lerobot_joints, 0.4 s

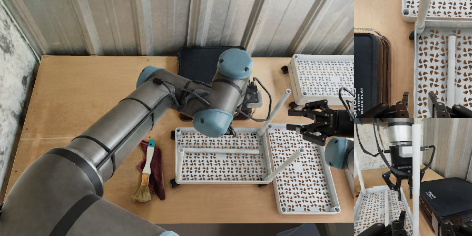R joints -104 -110 -128 -22 159 -258, 481 -306 154, 29 89 -36, 95 -32 -2, 44. L joints -117 -117 -93 -59 86 -115, 501 -122 83, -1 -7 -100, -100 4 1, 33. Camera 120 52 878, 46 -3 -89, -3 -100 2
{"right_j1.pos": -104.3, "right_j2.pos": -109.6, "right_j3.pos": -128.2, "right_j4.pos": -22.4, "right_j5.pos": 158.7, "right_j6.pos": -258.2, "right_grip.pos": 50, "left_j1.pos": -117.2, "left_j2.pos": -116.9, "left_j3.pos": -92.7, "left_j4.pos": -58.8, "left_j5.pos": 85.9, "left_j6.pos": -114.9, "left_grip.pos": 38}

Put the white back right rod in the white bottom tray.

{"right_j1.pos": -103.8, "right_j2.pos": -110.8, "right_j3.pos": -127.2, "right_j4.pos": -25.1, "right_j5.pos": 160.5, "right_j6.pos": -261.9, "right_grip.pos": 50, "left_j1.pos": -117.0, "left_j2.pos": -117.1, "left_j3.pos": -92.6, "left_j4.pos": -58.5, "left_j5.pos": 85.2, "left_j6.pos": -114.8, "left_grip.pos": 38}
